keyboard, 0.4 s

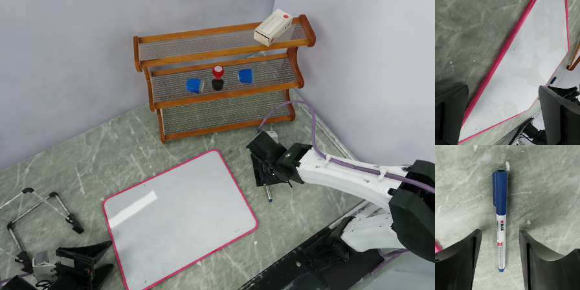R 157 748 224, -6 95 31, 98 0 18, 42. L -311 725 -5, 17 68 72, 16 -74 66, 80. Camera 767, 0 91 42, 100 0 0

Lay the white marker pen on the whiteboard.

R> x42 L> d1
